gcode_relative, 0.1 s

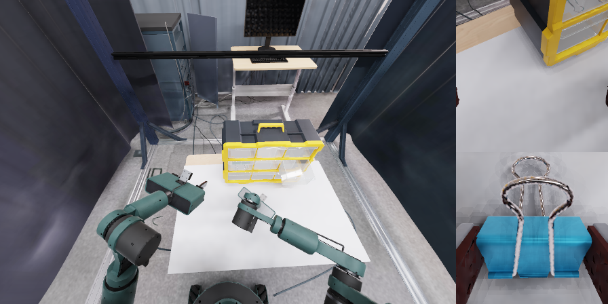R 518 -143 29, 24 -24 -94, -69 -72 1, 40. L 529 112 266, 68 -35 -64, -46 -89 0, 62. Base. Camera 261 -2 754, 63 0 -78, 0 -100 0

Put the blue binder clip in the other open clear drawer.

T1 G91 G1 X1.3 Y2.8 Z16.8 A0.3 B-0.3 C2.3 S28.3
T2 G91 G1 X0.0 Y0.0 Z0.0 A0.0 B0.0 C0.0 S62.5
